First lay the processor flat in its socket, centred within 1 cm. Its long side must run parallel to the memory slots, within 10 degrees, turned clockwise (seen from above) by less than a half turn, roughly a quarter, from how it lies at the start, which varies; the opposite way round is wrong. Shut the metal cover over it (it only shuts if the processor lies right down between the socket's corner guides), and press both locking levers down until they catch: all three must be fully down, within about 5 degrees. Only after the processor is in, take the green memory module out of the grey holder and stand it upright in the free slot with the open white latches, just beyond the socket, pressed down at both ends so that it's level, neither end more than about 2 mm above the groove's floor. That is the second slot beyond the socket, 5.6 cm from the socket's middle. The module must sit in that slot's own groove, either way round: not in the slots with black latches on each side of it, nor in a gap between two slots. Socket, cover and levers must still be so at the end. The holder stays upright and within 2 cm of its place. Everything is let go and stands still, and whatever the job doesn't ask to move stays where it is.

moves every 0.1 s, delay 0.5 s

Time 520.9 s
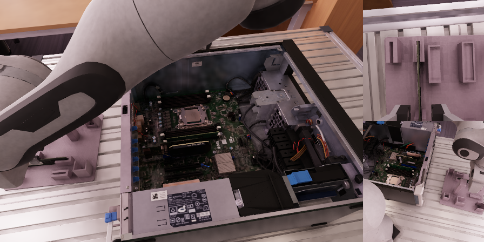C554 R411622313500600501491499600021e518524336

R503499500
R502499500
R502499501
R502499501
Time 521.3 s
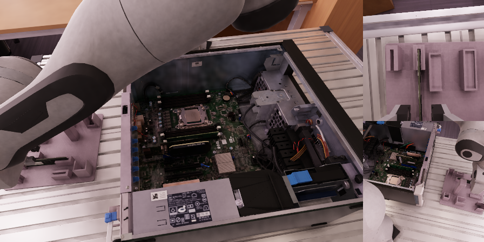C554 R409622313501600500491500600021e517524335

R502499501
R502499501
R501499502
R501499502
R500499503
R500499502
R501499502
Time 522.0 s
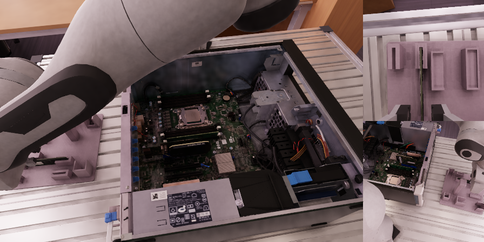C554 R410622312500600500490500600021e517524335

hold
hold
hold
hold
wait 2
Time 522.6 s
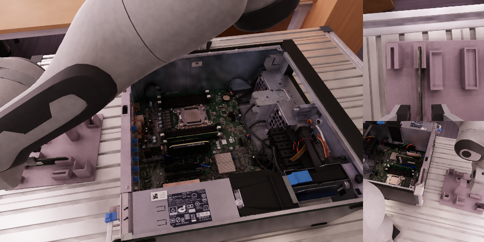C554 R410622313500600500491500600021e517524335

R499503499500500500496
R498507499
R498510499500500500495
R498513499
R497513499
R496513500
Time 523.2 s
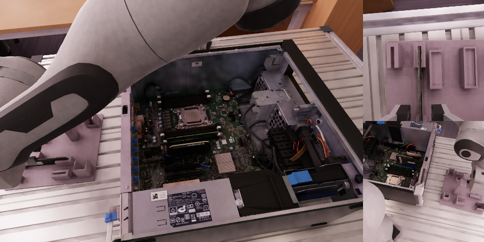C554 R410622313500600500491500600020e517524335

R495511500
R494511500
R494510499
R494511499
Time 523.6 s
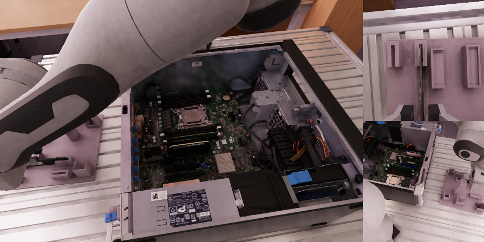C554 R411624313500600500491501600014e518525335

R494510499
R494509498
R494508498
R494507498
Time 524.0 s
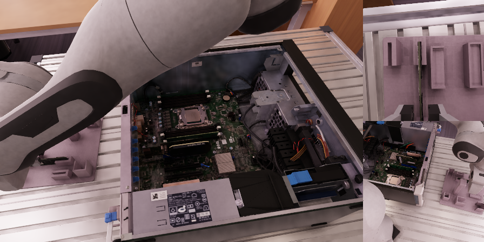C554 R411625313500600500491500600014e518526335

R494507497
R494507497
R494506497
R494505497
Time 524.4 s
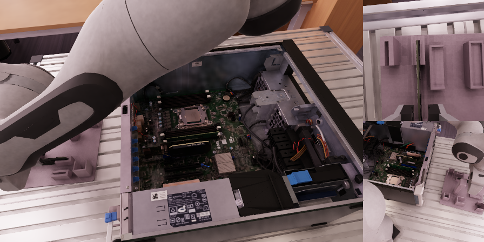C554 R411626313500600500492500600014e518526335

R496502498
R498501499
hold
R502499500
R502499500
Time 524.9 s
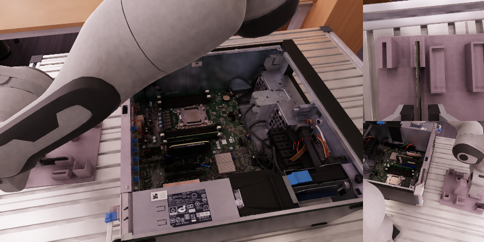C554 R410628313500600500492500600014e516527334

R502499500
R502499500
R502499500
R502499500
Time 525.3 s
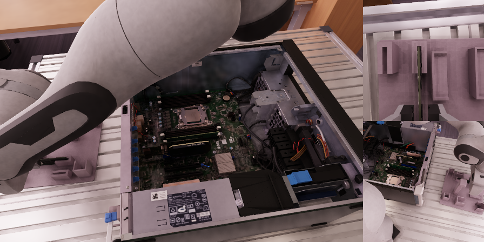C554 R409628313500600500491500600014e516528334

R502499500
R502499500
R502499500
R502499500
R502499500
hold
hold
R501499501500500499494
R500499501500500499494
hold
R500499501500500500505
R500499501
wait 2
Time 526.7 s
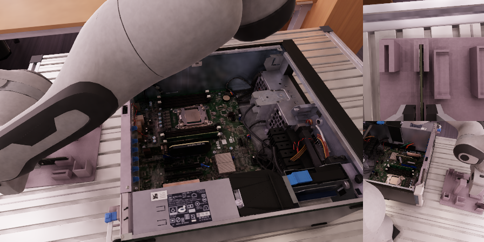C554 R409628312500600500490500600003e516528334

R500499501500500500494
R500499501500500500494
hold
hold
hold
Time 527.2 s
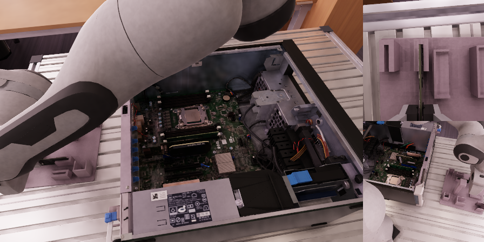C554 R409628312500600500490500600005e516528334

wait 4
R501497501
R501494501
R501491501
R501489501
R501488501
R502488500
R502488500
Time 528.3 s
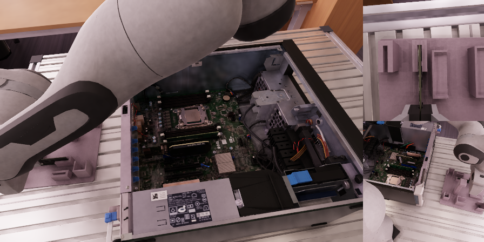C554 R409628312500600500490500600002e516527334

R502488500
R502479501
R501469501
R500455500
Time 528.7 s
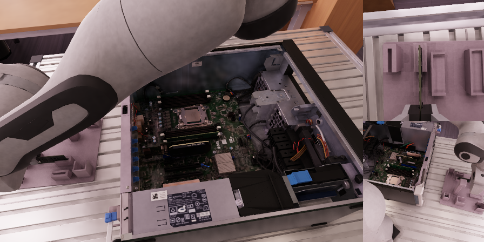C554 R409625313499600499491501600002e517527334

R500445499
R499434499
R498428499501502498498
R500428499501502498498
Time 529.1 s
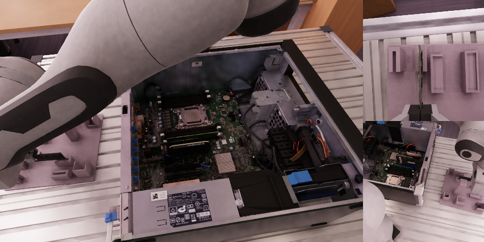C554 R408620313499600499490501600002e518525335

R501430500502502498498
R513442500502502499498
R524452500
R544468502
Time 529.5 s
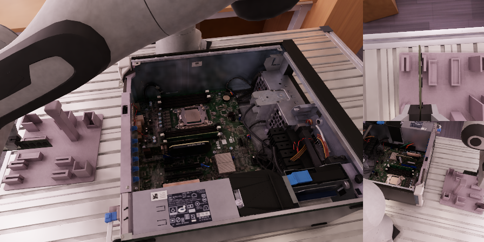C554 R407602313499600499488501599002e520518338

R560481506503501500498
R571491510504501501498
R576496513504501502498
R576496514504501502498
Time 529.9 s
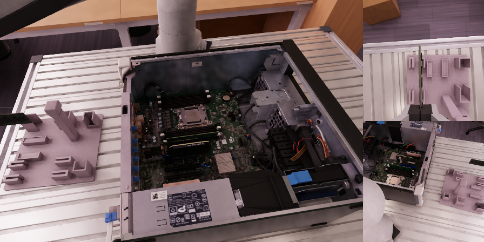C554 R408582313501600498489502599002e525511344

R574495516504501503498
R571493517504501505498
R568493517505501506498
R567494518504501506498
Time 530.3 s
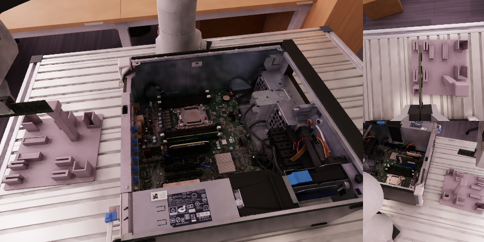C554 R428577314503600497488503599002e538508355

R567495519504501507498
R566497522503501507498
R565499523503501507498
R564501524502502507498
